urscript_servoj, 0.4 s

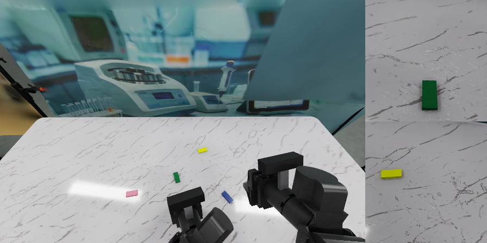R joints -5 72 48 -12 -14 -11, 359 -220 148, 80 18 -57, 22 -98 1, 42. L joints -51 106 55 -1 -58 -47, 342 -3 50, 87 27 -42, 30 -95 0, 45. Camera 182 -12 619, 69 1 -72, 1 -100 -1
servoj([-0.0847, 1.2632, 0.8431, -0.2110, -0.2452, -0.1852]) # right
rq_move(109) # right
servoj([-0.8988, 1.8551, 0.9664, -0.0126, -1.0051, -0.8237]) # left
rq_move(101) # left

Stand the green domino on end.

servoj([-0.0861, 1.2623, 0.8424, -0.2110, -0.2452, -0.1852]) # right
rq_move(110) # right
servoj([-0.8402, 1.8662, 0.9997, 0.0375, -0.9618, -0.7348]) # left
rq_move(97) # left
